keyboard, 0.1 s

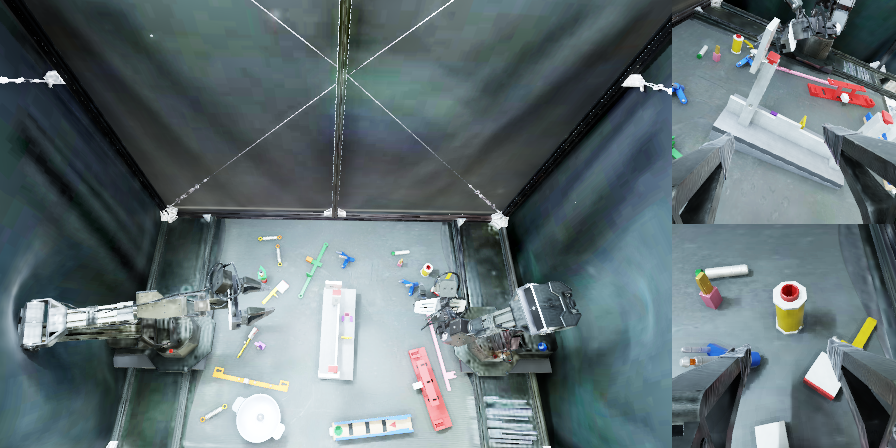R 332 1186 380, -3 51 86, 100 2 2, 53. L -153 1017 284, 96 23 17, 24 -33 -91, 63. Camera 1244, 2 89 45, 100 -2 0

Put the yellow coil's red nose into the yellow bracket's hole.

R> d1 f3 w5 x12
